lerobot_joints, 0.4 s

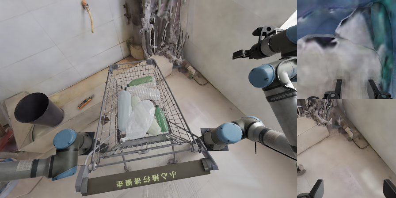R joints -74 -54 -112 -78 82 16, 372 -544 842, 49 -1 -87, -3 -100 0, 87. L joints 186 -32 77 -133 -90 -46, -209 1185 262, 0 -1 -100, 62 78 -1, 41. Camera -149 -21 1429, 44 0 -90, -3 -100 -2
{"right_j1.pos": -73.5, "right_j2.pos": -53.6, "right_j3.pos": -111.9, "right_j4.pos": -77.6, "right_j5.pos": 82.4, "right_j6.pos": 16.2, "right_grip.pos": 100, "left_j1.pos": 186.1, "left_j2.pos": -31.6, "left_j3.pos": 77.0, "left_j4.pos": -133.2, "left_j5.pos": -90.4, "left_j6.pos": -45.6, "left_grip.pos": 47}

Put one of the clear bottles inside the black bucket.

{"right_j1.pos": -73.5, "right_j2.pos": -53.6, "right_j3.pos": -111.9, "right_j4.pos": -77.6, "right_j5.pos": 82.4, "right_j6.pos": 16.2, "right_grip.pos": 100, "left_j1.pos": 186.1, "left_j2.pos": -34.2, "left_j3.pos": 77.5, "left_j4.pos": -131.0, "left_j5.pos": -90.4, "left_j6.pos": -45.6, "left_grip.pos": 65}
